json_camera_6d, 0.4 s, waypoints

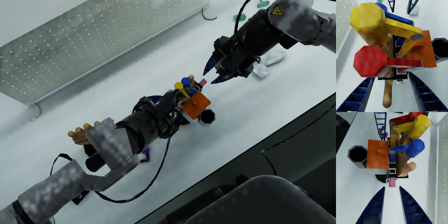R 122 -102 907, -53 45 72, -70 -72 -6, 28. L 5 -11 921, 45 -33 83, 71 69 -11, 67. Camera 1055, 0 -20 -98
{"right": {"position": [0.122, -0.102, 0.907], "rotation": [-0.489, 0.533, -0.691, -0.696, -0.716, -0.059], "gripper": 0.028}, "left": {"position": [0.005, -0.011, 0.921], "rotation": [0.541, -0.641, -0.545, 0.713, 0.693, -0.107], "gripper": 0.067}}

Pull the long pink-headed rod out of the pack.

{"right": {"position": [0.122, -0.102, 0.907], "rotation": [-0.489, 0.533, -0.690, -0.696, -0.715, -0.060], "gripper": 0.028}, "left": {"position": [0.007, -0.013, 0.927], "rotation": [0.541, -0.641, -0.545, 0.713, 0.693, -0.108], "gripper": 0.067}}
